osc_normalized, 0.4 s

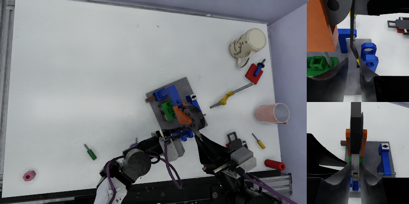R 250 -57 215, 89 39 -23, 40 -92 1, 12. L 267 -23 134, 39 -92 -2, -92 -39 2, 18. Camera 297 199 700, 12 -23 -97, -2 -97 23

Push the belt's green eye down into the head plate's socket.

[0.003, 0.000, -0.002, 0.000, 0.000, 0.000, 1.00, 0.023, -0.054, -0.004, 0.004, -0.001, -0.003, 0.57]
